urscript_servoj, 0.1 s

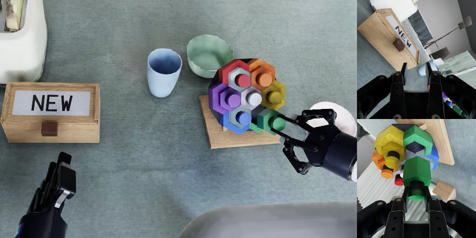R joints -8 -41 37 -101 -90 10 -4, 404 -168 137, 72 59 -37, -67 46 -58, 27. L joints -1 49 -61 -102 13 -6 50, 345 257 123, 98 -16 -14, 4 -53 85, 36. Camera -24 178 845, 53 -17 -83, -11 -99 13
servoj([-0.1456, -0.7133, 0.6382, -1.7580, -1.5701, 0.1714, -0.0740]) # right
rq_move(177) # right
servoj([-0.0240, 0.8584, -1.0632, -1.7728, 0.2233, -0.0975, 0.8746]) # left
rq_move(150) # left

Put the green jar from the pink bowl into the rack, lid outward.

servoj([-0.1777, -0.6663, 0.6537, -1.6636, -1.5391, 0.1611, -0.0205]) # right
rq_move(255) # right
servoj([0.0116, 0.7540, -1.0179, -1.6809, 0.2477, -0.2120, 0.9283]) # left
rq_move(154) # left
